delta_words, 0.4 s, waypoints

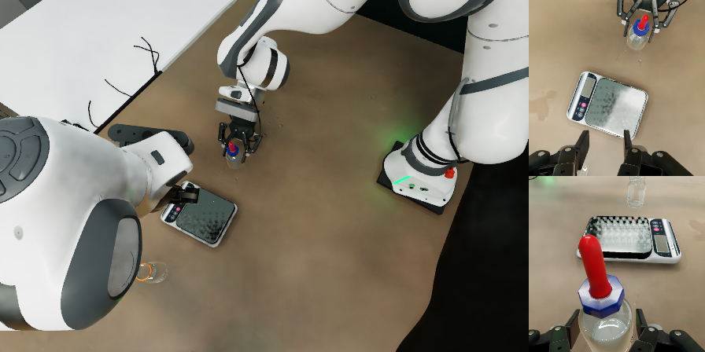R -97 714 355, -29 62 -73, -93 1 37, 63. L -182 493 154, 2 98 21, 99 1 -12, 41. Camera 762, 0 93 38, 100 0 0

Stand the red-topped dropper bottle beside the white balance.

R right 6 up 15 away 17 tipaway 0 open 27 L right 0 tipaway 0 close 1
